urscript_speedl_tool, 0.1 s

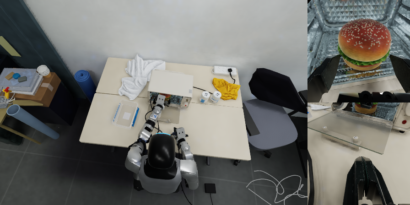R 158 1084 386, -29 36 89, 95 1 31, 0. L 90 1072 616, 34 32 88, 94 -3 -35, 81. Camera 1131, 1 88 47, 100 -2 0

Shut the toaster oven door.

speedl(in_tool([-0.002, 0.003, 0.002, 0.00, 0.00, 0.00]), a=5) # right
rq_move(255) # right
speedl(in_tool([-0.011, -0.014, -0.144, 0.03, -0.01, 0.03]), a=5) # left
rq_move(0) # left
